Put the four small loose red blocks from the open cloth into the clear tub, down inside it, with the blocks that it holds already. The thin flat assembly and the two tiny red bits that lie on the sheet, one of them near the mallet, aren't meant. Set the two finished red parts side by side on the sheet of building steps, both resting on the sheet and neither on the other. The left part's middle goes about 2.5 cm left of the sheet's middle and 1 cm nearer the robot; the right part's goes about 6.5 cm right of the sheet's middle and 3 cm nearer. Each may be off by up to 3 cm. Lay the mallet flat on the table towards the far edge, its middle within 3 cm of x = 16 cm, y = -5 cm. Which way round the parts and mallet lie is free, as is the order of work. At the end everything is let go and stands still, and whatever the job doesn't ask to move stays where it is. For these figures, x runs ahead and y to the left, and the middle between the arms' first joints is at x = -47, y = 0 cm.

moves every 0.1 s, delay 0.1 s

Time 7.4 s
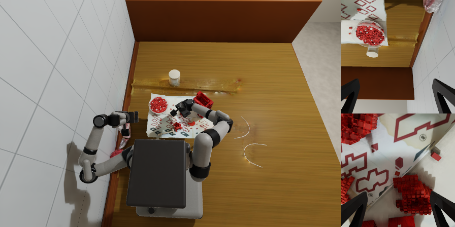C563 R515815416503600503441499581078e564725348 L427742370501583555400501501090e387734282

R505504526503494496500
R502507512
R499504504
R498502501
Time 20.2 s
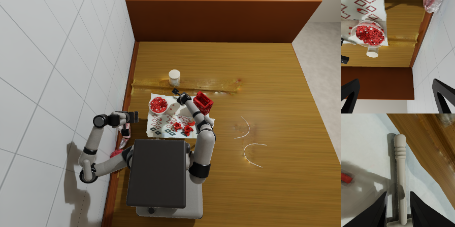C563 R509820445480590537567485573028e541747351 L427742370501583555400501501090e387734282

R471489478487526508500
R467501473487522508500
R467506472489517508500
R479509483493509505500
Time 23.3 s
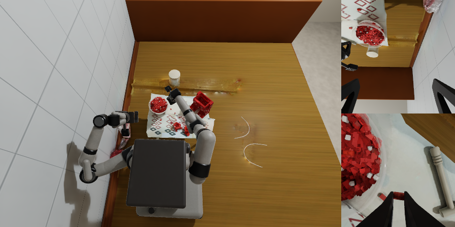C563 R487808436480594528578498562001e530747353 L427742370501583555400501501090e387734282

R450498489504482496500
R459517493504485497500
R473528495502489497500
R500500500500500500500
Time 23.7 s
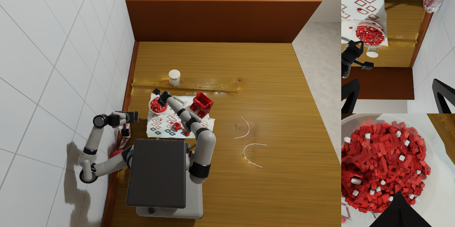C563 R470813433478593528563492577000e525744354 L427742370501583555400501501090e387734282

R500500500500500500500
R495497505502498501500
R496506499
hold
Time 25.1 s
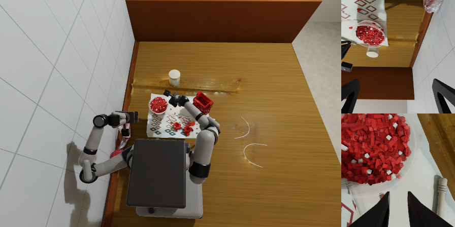C563 R494809435451581533543489590022e553748346 L427742370501583555400501501090e387734282

R494526507506489509500
R480532505505489508500
R478525503502494505500
R480512502501498503500
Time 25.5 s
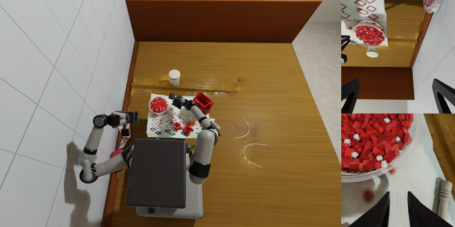C563 R490822437440574531532487594022e552751344 L427742370501583555400501501090e387734282

R488502503
R496498503
R501499502
R502499502
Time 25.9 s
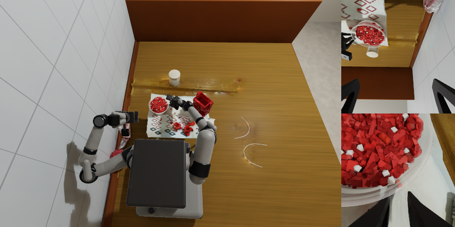C563 R486822437438572530531487594022e549752345 L427742370501583555400501501090e387734282

R502499502
R502500502
R502500501
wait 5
R496504501501500504500
R492508503502500508500
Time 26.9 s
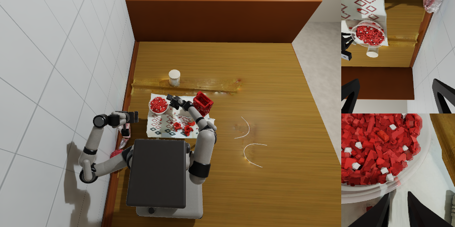C563 R486821438437571532531486594022e548753345 L427742370501583555400501501090e387734282

R492513502502501510500
R487513498502501510500
R488508499501501508500
R490504500501500505500
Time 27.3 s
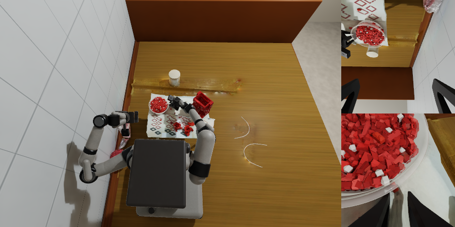C563 R484826439429562535534487593022e544755345 L427742370501583555400501501090e387734282

R493502501501500503500
R494502500
R495502499499500502479
R497502499499500501479
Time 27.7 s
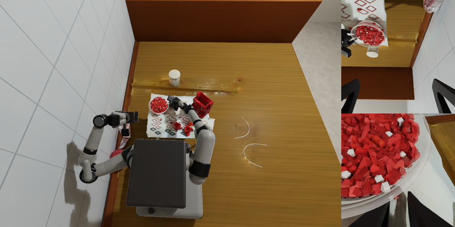C563 R483826440428559536535486593010e541756345 L427742370501583555400501501090e387734282

R498501499500500500491
R498501499
R498501499
R498501499
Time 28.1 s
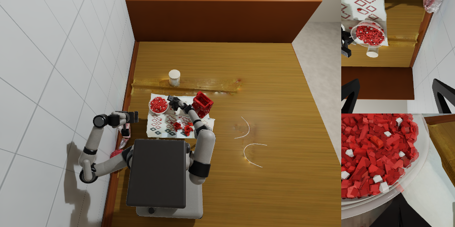C563 R483826440428559536535486593000e541756346 L427742370501583555400501501090e387734282

hold
hold
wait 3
R500497501499502503500
R500495501498503505500
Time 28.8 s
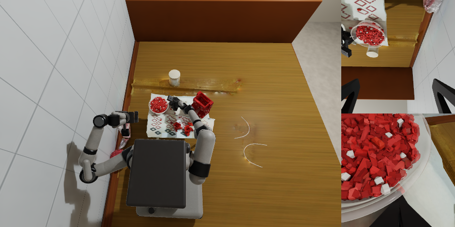C563 R482826440427559536535487593000e541756345 L427742370501583555400501501090e387734282

R498495501497505506500
R497494504497506506500
R497497504498505505500
R497499505498504503500
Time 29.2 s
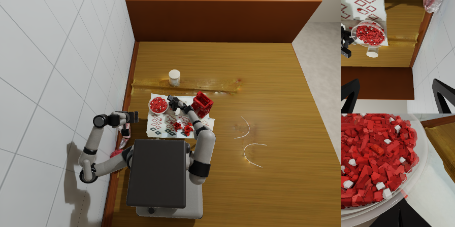C563 R481825440425554538541493591000e540757344 L427742370501583555400501501090e387734282

R495499504499502502500
R497500503
hold
R501498502
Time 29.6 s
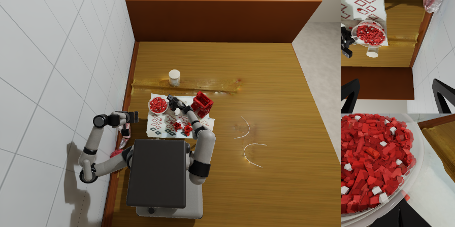C563 R479826440425554538543496590000e539757345 L427742370501583555400501501090e387734282

R501497502
R501497502
R501498502
R501499502
hold
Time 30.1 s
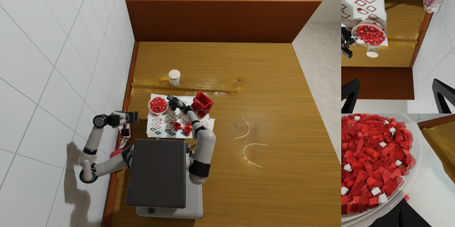C563 R479825441425553539543495590000e539757345 L427742370501583555400501501090e387734282

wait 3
R501499500
R501497500
R500497503
R499498506
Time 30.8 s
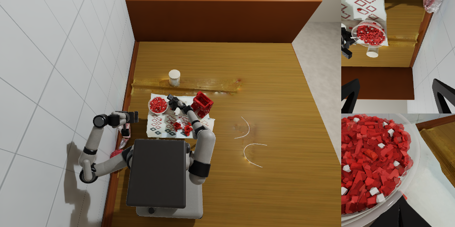C563 R480824441425553539543495590000e538757345 L427742370501583555400501501090e387734282

R498500505
R495500503
R495500500
R497500499
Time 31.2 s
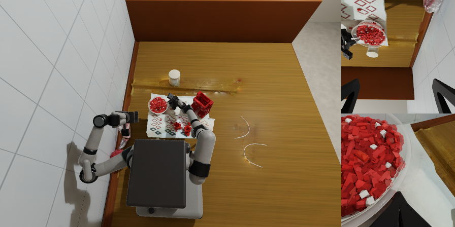C563 R480825444426553540544494589000e537756347 L427742370501583555400501501090e387734282

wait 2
R499498499
R499495499
R498495499
R499498500
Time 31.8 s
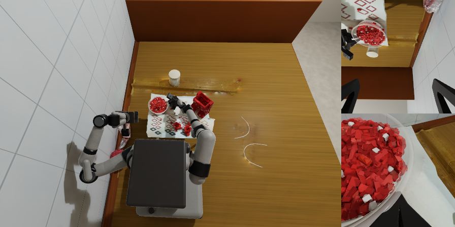C563 R479823444425553540544494590000e537756347 L427742370501583555400501501090e387734282

R498502499
R496502499
R496501500
R497501499
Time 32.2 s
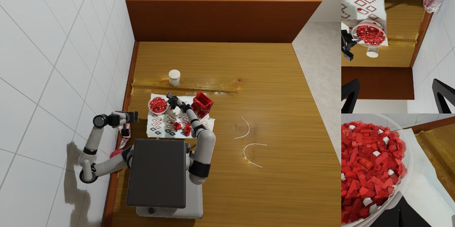C563 R478823443425553539543495590000e537756347 L427742370501583555400501501090e387734282

hold
hold
hold
R501501501
R501504501
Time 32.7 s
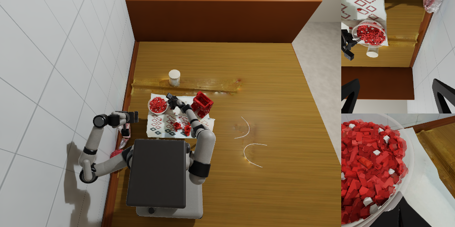C563 R478824443425553539544495590000e536755347 L427742370501583555400501501090e387734282

R501505501
R498504500
R498504498
R499504497
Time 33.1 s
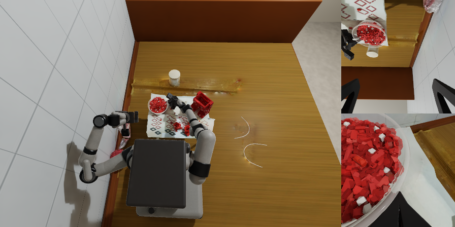C563 R479824444425553541544494589000e534755348 L427742370501583555400501501090e387734282

R501504498
R501503498
R500504497
R500503498
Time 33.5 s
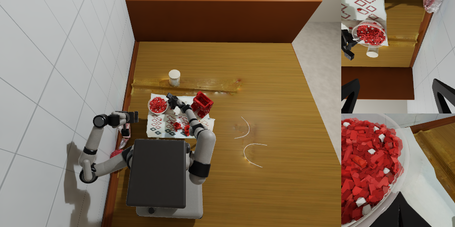C563 R478824444425553541544494589000e534754348 L427742370501583555400501501090e387734282

R499502499
R500503498
R500503498
hold
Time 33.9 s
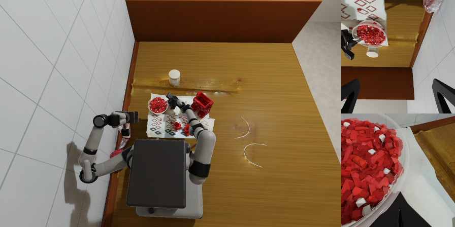C563 R478824445425553540544494590000e534754349 L427742370501583555400501501090e387734282

hold
R501502499
R500500500
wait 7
R501500500
R503500500
R506499500
R509500500500500499500
R515502499499500495500
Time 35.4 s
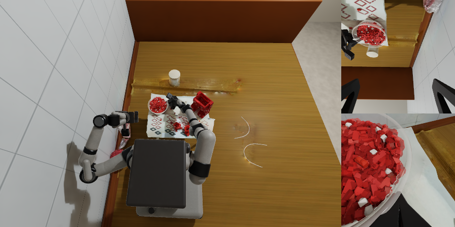C563 R479824444425553539543494590000e535754348 L427742370501583555400501501090e387734282

R517502498498499493500
R521502498498498491500
R522500499498499490500
R521500496497498490500
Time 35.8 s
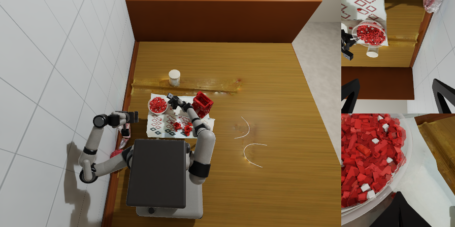C563 R483824442430563534540494592000e540754347 L427742370501583555400501501090e387734282

R520500495497497491500
R515500498498498494500
R514500499498499495500
R512500497498498494500
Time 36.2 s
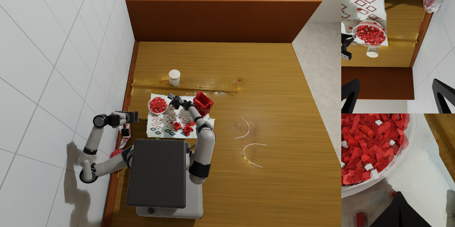C563 R487825440435570529536495593000e544752347 L427742370501583555400501501090e387734282

R513500496498498494500
R512500497498498495500
R510500498498498496500
R509499500499498496500
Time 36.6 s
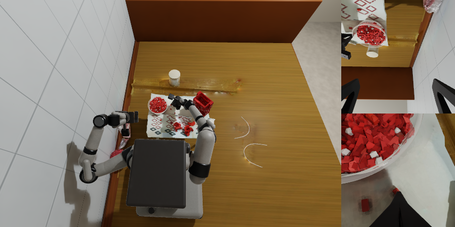C563 R491826437439576523533497595000e546750348 L427742370501583555400501501090e387734282

R506498502500498497500
R505498504
R505501502501500498500
R505499502501500498500
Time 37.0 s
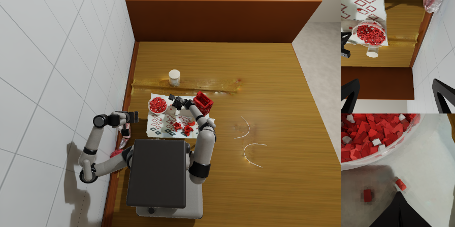C563 R492827436441578521531498595000e547749348 L427742370501583555400501501090e387734282

R504499502
R505499503
R504499503
R504498503
R500500500500500500500
R500500500
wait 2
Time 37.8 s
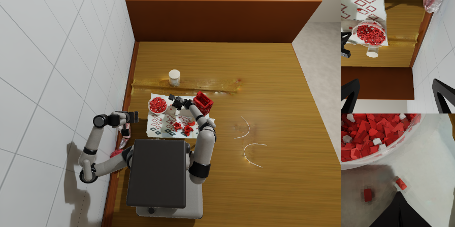C563 R492827436441578521531498595000e547749348 L427742370501583555400501501090e387734282

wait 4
R500495501501498498522
R500492500502496495522
R500491501504493489518
R500489504505490486500
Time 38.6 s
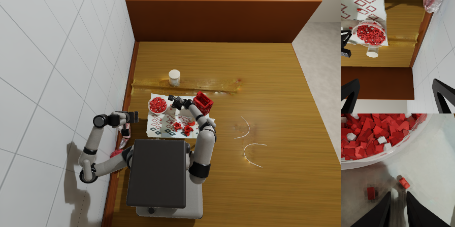C563 R492827435447583519526495596021e547747349 L427742370501583555400501501090e387734282

R497486507505489485500
R495486508506490486500
R490488507505492490500
R492493506503494493500
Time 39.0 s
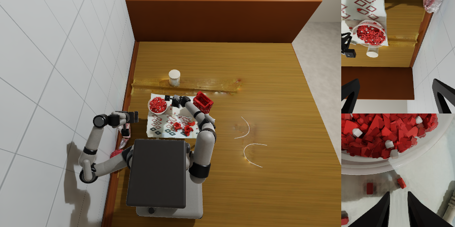C563 R491823436461590518511485598022e545742352 L427742370501583555400501501090e387734282

R497496505501497496500
R498496503
R498497502
R499498502
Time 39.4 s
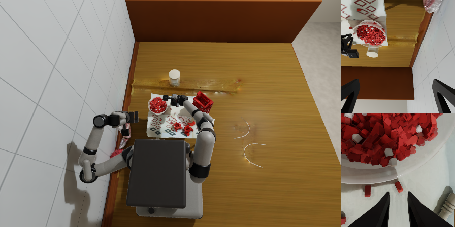C563 R491822437464592517508485598022e543741353 L427742370501583555400501501090e387734282

R499498502
R498497502
R499497502
R499498501
hold
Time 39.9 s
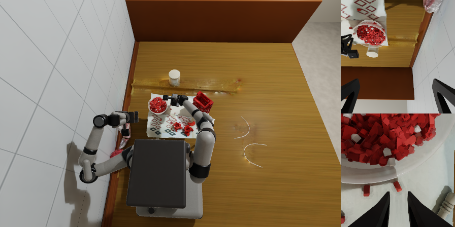C563 R490822437464592517508484598022e542741354 L427742370501583555400501501090e387734282

hold
R498503501
R496507501
R495509500501501501500
R495509500
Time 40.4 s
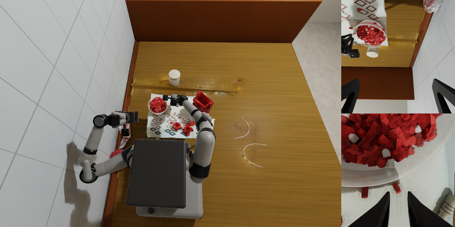C563 R489823438465592517507484598022e541741354 L427742370501583555400501501090e387734282

R497509499
R498507499
R497505500
R498505500
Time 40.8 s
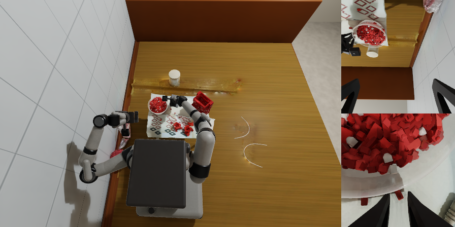C563 R488825438464592518507484598022e539742354 L427742370501583555400501501090e387734282

R499504499501500500478
R500504499501500500478
R501503500500501500491
R502505498
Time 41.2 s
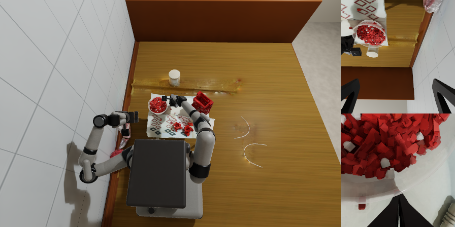C563 R488825438464591519507483598000e538742354 L427742370501583555400501501090e387734282

R502505497
R502505498
R502505498
R502505497
R503504498
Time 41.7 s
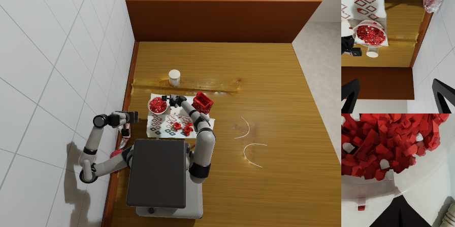C563 R487825438464591519508483598000e538742354 L427742370501583555400501501090e387734282

R501504498
R500500498500500500523
R501497498500500500523
R502499498499501496519
R501497501499503493500
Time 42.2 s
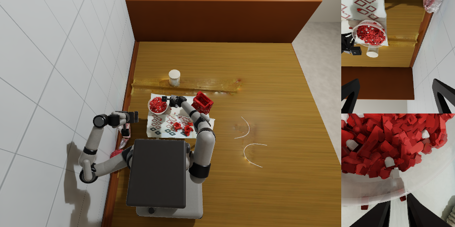C563 R489827437466592518509484598023e537741354 L427742370501583555400501501090e387734282

R497497502499503491500
R496497503499502492500
R497499503499501495500
R497500502
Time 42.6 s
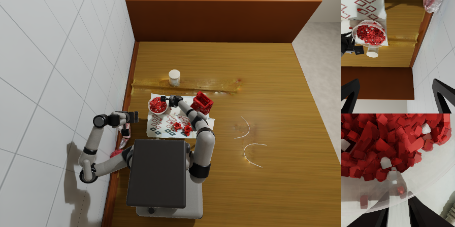C563 R489827438477596517510485598023e533740355 L427742370501583555400501501090e387734282

R498499501
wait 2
R498498501
R498498501
hold
R498499502501500501494
R497499503501500501494
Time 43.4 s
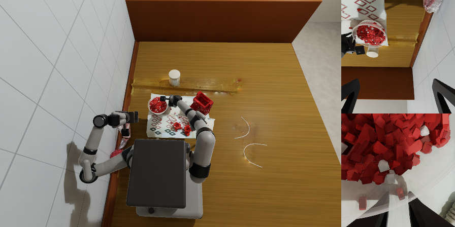C563 R489827438477596517510485598021e532739356 L427742370501583555400501501090e387734282

R497500501500500500491
R498501501500499500495
R499500501500499500494
hold
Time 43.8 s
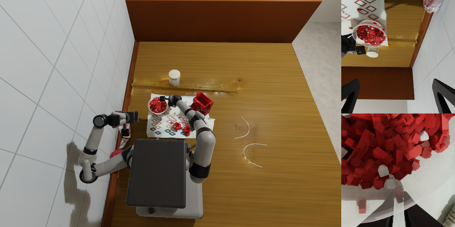C563 R488827438477596517510485598010e531739356 L427742370501583555400501501090e387734282

hold
hold
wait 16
R500500500500500500495
R500500500500500500495
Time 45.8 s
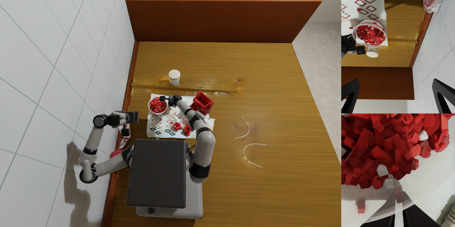C563 R488827438477596517510485598006e530739356 L427742370501583555400501501090e387734282

R500500500500500500495
R500500500500500500495
R500500500500500500495
R499500500500500500506
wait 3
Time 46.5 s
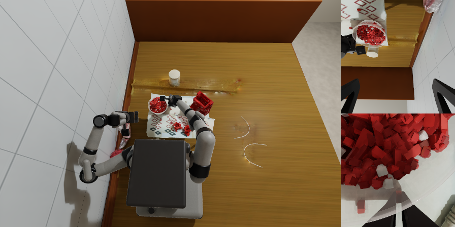C563 R488827438477596517510485598006e531739356 L427742370501583555400501501090e387734282

R501494500
R503488500
R508472500
R513458502
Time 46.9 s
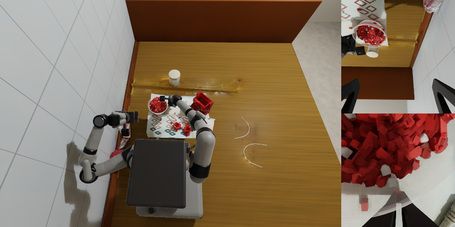C563 R488823437476596516510485598006e535738356 L427742370501583555400501501090e387734282

R510454501502500500500
R506458499
R486473492503498500500
R470482489504496500500
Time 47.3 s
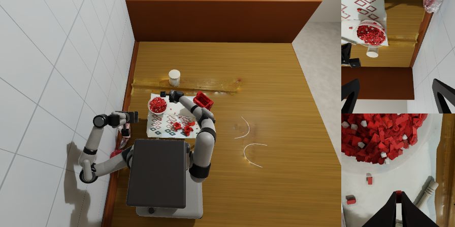C563 R489807437477595519509482598006e542734356 L427742370501583555400501501090e387734282

R455499485504495501500
R448510486505494502500
R458523489504495502500
R474533491502497501500
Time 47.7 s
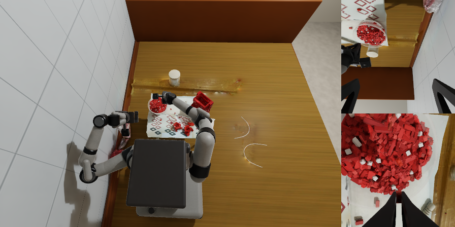C563 R471809433473593524502476597006e537736356 L427742370501583555400501501090e387734282

R490527496
R493517497
R494505500501500501517
R495500501501500501517
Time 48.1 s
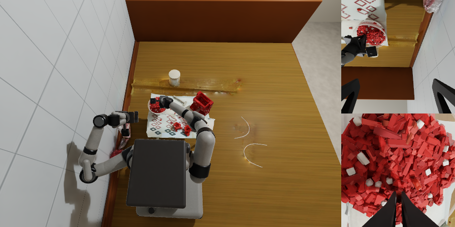C563 R469817432474594524501475597011e532740355 L427742370501583555400501501090e387734282

R498500500500500500511
hold
hold
hold
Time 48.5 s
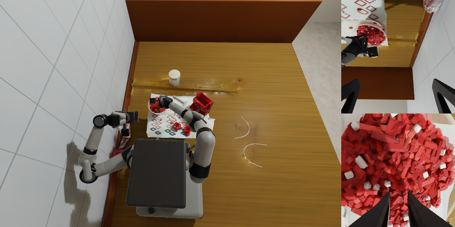C563 R468818432474594524501475597022e532740355 L427742370501583555400501501090e387734282

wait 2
R501494499
R502488499
R512477498497501502500
R523471498494503502500
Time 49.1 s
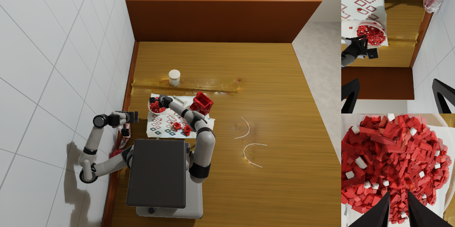C563 R468813431472593523502476597022e536739355 L427742370501583555400501501090e387734282

R541478497492505502500
R550488493489506503500
R549508492488506503500
R543521494489506502500
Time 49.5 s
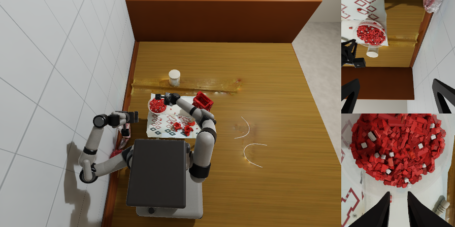C563 R485807430470594514510489599022e546736354 L427742370501583555400501501090e387734282

R522530493491503503500
R511537492492502502500
R503530493494501501500
R497517496
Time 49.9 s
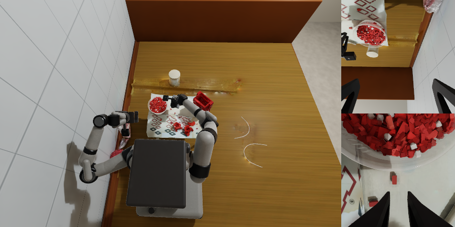C563 R492820427468594505514499599022e548739352 L427742370501583555400501501090e387734282

R495505499
R497501500
hold
hold
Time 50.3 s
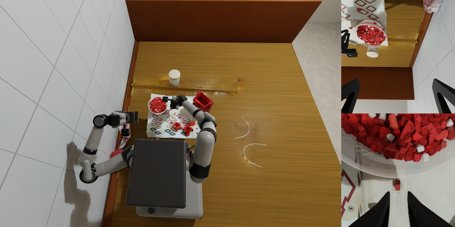C563 R491821427467594505513500599022e546740352 L427742370501583555400501501090e387734282

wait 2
R499506500
R496511499
R494513497
R492511498
R495507501
